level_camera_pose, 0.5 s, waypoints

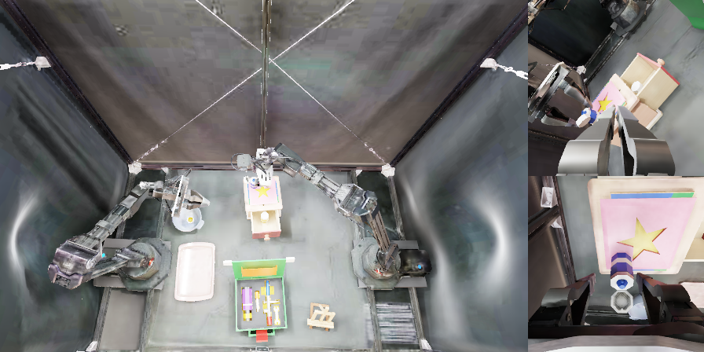R -12 1076 510, -39 92 -2, 8 1 -100, 53. L -184 1004 376, 94 34 -4, -29 72 -64, 0. Camera 1248, 2 90 43, 100 -2 0
R497769377461592498508501400053 L454751344594534496471572436000

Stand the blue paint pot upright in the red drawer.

R496773376463593497509500400054
